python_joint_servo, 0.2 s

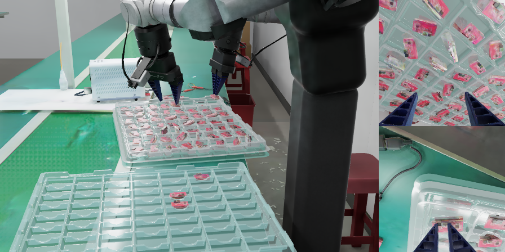R joints 24 -46 -19 -124 -51 81 69, 206 -422 51, 14 -3 -99, -43 90 -9, 13. L joints -79 14 -58 -61 80 84 -22, 358 -95 110, -15 -21 -97, 80 -60 0, 57. Camera 283 1198 464, 1 -95 -32, -100 -1 0
right.servo_j([0.424, -0.810, -0.327, -2.172, -0.890, 1.419, 1.209])
right.gripper.move(0.013)
left.servo_j([-1.376, 0.250, -1.008, -1.058, 1.401, 1.459, -0.389])
left.gripper.move(0.057)

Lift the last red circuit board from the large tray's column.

right.servo_j([0.432, -0.832, -0.370, -2.210, -0.922, 1.457, 1.229])
right.gripper.move(0.005)
left.gripper.move(0.058)
